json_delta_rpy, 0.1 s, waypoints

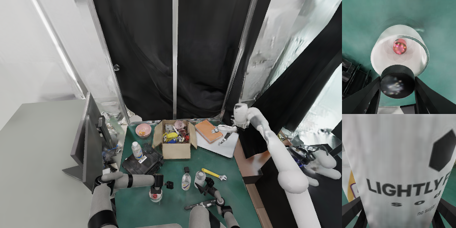R 387 -278 103, 75 65 -11, 65 -76 0, 66. L 339 33 137, 1 15 -99, -100 7 0, 41. Camera -60 -65 1280, 69 -4 -72, -8 -100 -2

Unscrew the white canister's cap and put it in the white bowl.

{"right": {"position": {"x": 0.0, "y": 0.0, "z": -26.0}, "rotation": {"roll": -0.3, "pitch": -0.2, "yaw": 0.9}, "grip": 0.60}, "left": {"position": {"x": -1.2, "y": 10.1, "z": -60.0}, "rotation": {"roll": 0.0, "pitch": 0.0, "yaw": 0.1}, "grip": 0.33}}
